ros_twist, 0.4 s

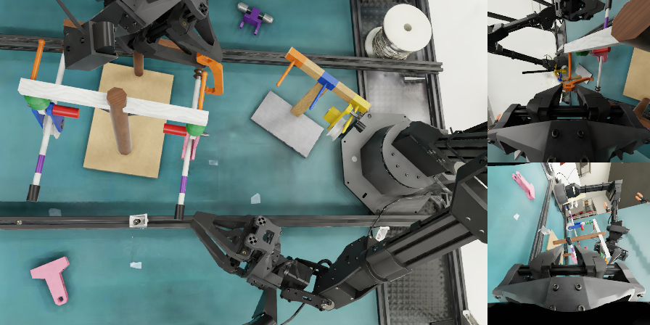R -124 -86 127, 46 88 -9, 25 -3 97, 27. L 85 -76 243, -37 -76 -54, 8 55 -83, 26. Camera -171 -3 758, 22 -22 -95, -3 -97 22

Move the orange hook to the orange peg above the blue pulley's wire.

right_twist: {linear: {x: -0.024, y: 0.018, z: 0.007}, angular: {x: 0.02, y: -0.03, z: 0.08}}
right_gripper: {position: 0.026}
left_twist: {linear: {x: 0.010, y: -0.013, z: 0.004}, angular: {x: -0.02, y: 0.02, z: 0.00}}
left_gripper: {position: 0.015}
